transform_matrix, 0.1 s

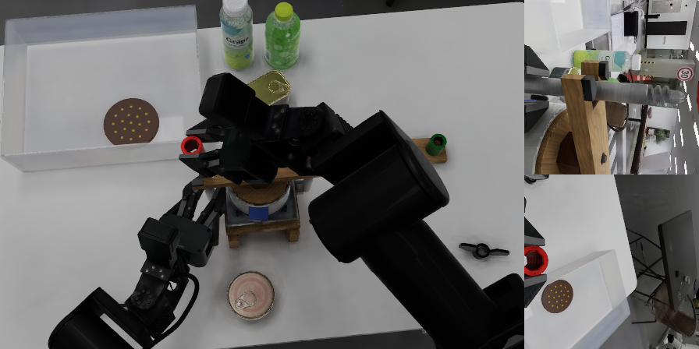R 520 90 286, 23 76 -60, 96 -26 3, 28. L 524 85 113, 90 -40 -17, -39 -92 8, 24. Camera 217 14 1034, 33 -1 -94, -3 -100 0
right matrix: 0.141 0.964 0.226 0.520 0.589 -0.265 0.764 0.090 0.796 0.025 -0.605 0.286; gripper: 0.028
left matrix: 0.186 -0.389 0.902 0.524 0.005 -0.918 -0.397 0.085 0.983 0.078 -0.169 0.113; gripper: 0.024

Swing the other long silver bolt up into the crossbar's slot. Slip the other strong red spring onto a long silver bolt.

right matrix: 0.141 0.964 0.224 0.520 0.562 -0.265 0.784 0.088 0.815 0.015 -0.579 0.280; gripper: 0.014
